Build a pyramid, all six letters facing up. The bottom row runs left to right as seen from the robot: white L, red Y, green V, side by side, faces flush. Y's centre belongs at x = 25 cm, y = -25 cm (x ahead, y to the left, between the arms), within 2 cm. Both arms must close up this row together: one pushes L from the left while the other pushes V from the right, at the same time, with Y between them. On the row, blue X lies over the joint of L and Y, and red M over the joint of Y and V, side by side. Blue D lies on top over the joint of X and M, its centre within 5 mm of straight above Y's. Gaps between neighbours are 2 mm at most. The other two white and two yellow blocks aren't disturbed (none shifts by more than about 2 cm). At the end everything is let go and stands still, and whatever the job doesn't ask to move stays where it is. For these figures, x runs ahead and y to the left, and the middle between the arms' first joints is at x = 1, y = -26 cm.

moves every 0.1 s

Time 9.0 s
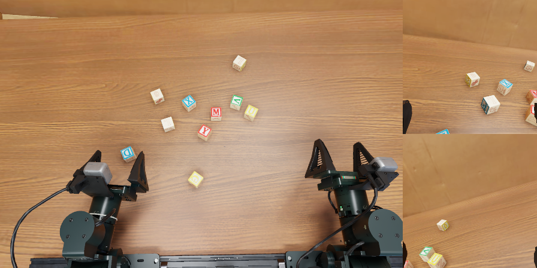C571 R569652294495503600595532503097 L451659289509514599598482493098

R493499501497497498500 L503499500497502502500
R487497502493493496500 L507498500494504504500
R476489506488488491491 L509491503489507509494
R467475510486483487491 L511477505489510512494
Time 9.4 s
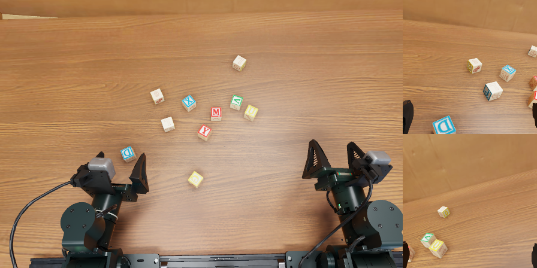C571 R565653295489516598596528506091 L452662289511528596599485493094

R454471517484477482485 L514472512486514516489
R448475523482473479489 L517476518483518518492
R440484529481469477482 L519482527481521519487
R436489532483467477487 L521485533482524519490
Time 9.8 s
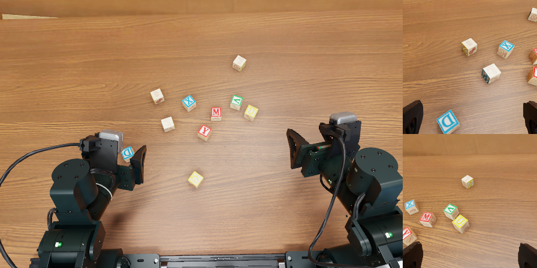C571 R548650303470546583595513527070 L455659295517556581598498481078

R430498532485466478484 L521493539483526517490
R427505531486465480489 L522499544484527515494
R426515526488465482494 L523511546484529512500
R426522523489466483500 L523520547484530510500
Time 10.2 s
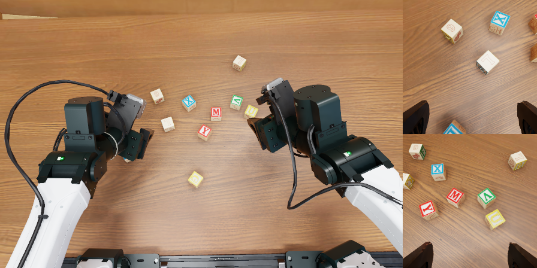C571 R526658312459572556582503557056 L459667309524580555591502458070

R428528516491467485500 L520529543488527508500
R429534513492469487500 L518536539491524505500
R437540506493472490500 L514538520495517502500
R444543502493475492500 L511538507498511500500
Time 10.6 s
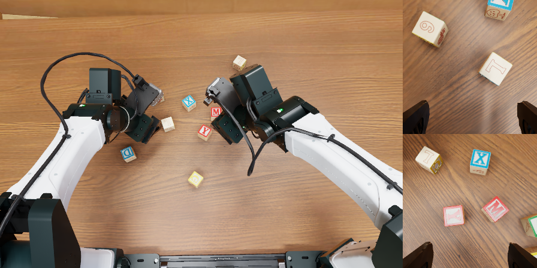C571 R505672315458585532562501579056 L462681319528588538581500441070

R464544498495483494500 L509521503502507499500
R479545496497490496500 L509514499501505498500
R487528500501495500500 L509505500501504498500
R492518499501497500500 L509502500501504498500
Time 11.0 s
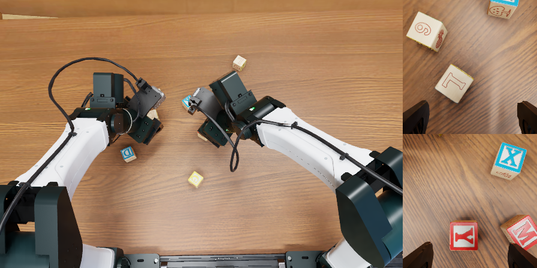C571 R499684315458587527554500584056 L462685320528588539579502439070

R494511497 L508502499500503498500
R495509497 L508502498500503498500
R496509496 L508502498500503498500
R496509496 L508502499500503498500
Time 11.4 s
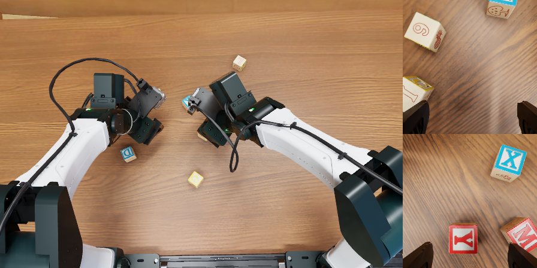C571 R499684316458586527554500584056 L463685319528587539579502438070

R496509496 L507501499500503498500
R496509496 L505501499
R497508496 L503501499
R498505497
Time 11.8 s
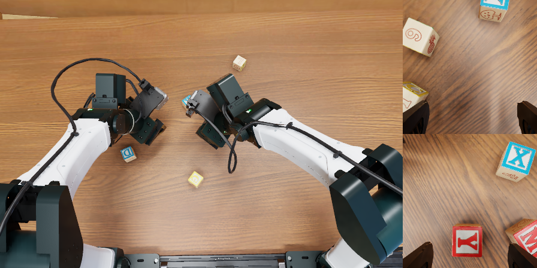C571 R498686315458587526553500585056 L464686319531587539577501437070

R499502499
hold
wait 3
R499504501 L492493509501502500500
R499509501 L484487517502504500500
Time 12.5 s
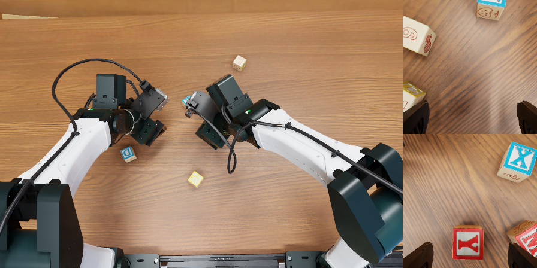C571 R497686315457587526552500585056 L464686319532588537576500435070

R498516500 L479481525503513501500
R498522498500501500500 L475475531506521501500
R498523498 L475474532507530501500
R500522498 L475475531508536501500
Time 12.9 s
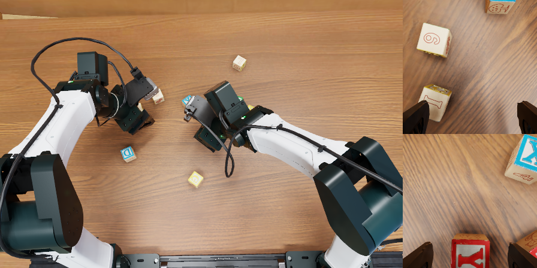C571 R496693315456586527551499586056 L457683325538589526562496422070

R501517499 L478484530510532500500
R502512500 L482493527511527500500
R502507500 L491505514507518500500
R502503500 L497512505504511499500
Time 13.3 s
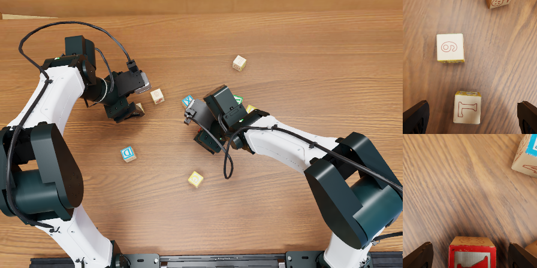C571 R496697315457586526551499586056 L453684331544588519540500408070

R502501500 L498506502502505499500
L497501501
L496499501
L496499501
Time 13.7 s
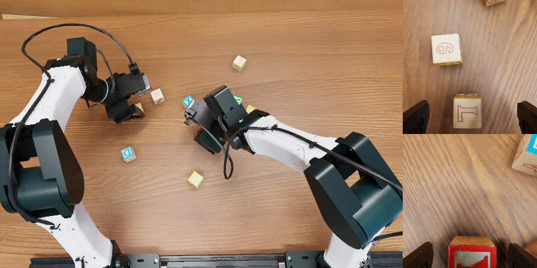C571 R496697315457586527551499586056 L454685331545587519537501407070

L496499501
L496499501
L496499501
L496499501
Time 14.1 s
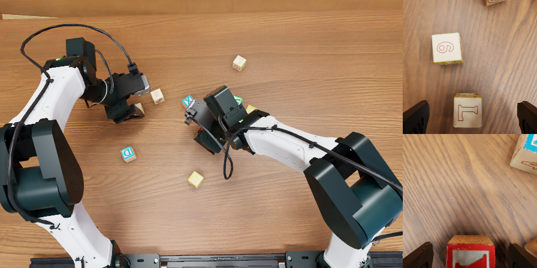C571 R496697315458586527553499585056 L453685331545587519537501407070

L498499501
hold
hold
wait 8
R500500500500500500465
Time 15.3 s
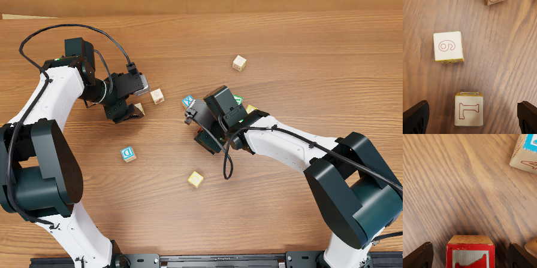C571 R496697315458587527553500585056 L453685331546587519537501407070

R499500500500500500465
R499499501500500500483
R500499501500500500493
R498481506502500503493 L499508496499500500500
R497464510504499505493 L498516493498501500500
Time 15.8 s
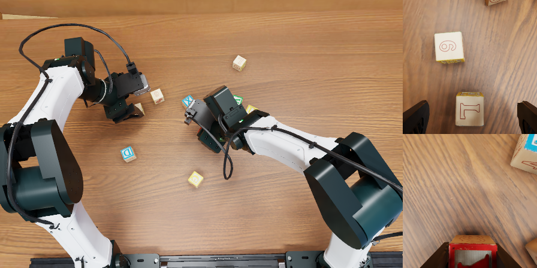C571 R496697314458587526553500585029 L453685331546587519537501407070

R504463497503490504490 L497524492
R508464487504480504490 L496531491497501500500
R508471477505468504490 L497531492497501500500
R512484469504461503490 L499528493
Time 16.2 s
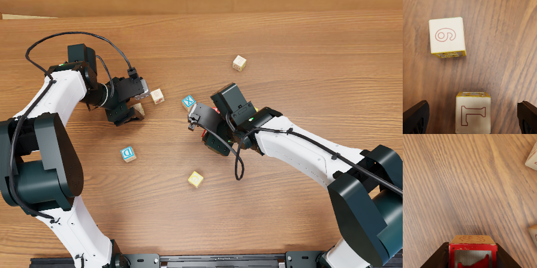C571 R499690308454587518536500593029 L452692332546587519537501407070

R511494467503461503490 L500520497499500500500
R509496468504463504490 L501514499500500500500
R505504480503473504490 L501510497
R503514490502482503490 L502508494
